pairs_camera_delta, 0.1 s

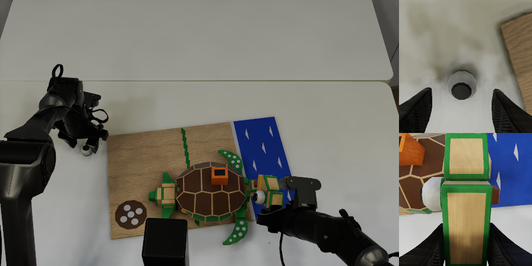R 156 172 1037, -37 0 93, 92 11 37, 31. L -295 31 1259, -1 58 82, 97 22 -15, 51. Camera 1082, 0 -58 -82

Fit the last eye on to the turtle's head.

R: position x=-1 y=-3 z=+0 rotation rx=+0.3 ry=+0.3 rz=+0.3 grip=-31 | L: position x=-1 y=+8 z=+13 rotation rx=-0.1 ry=-0.2 rz=-0.2 grip=+1
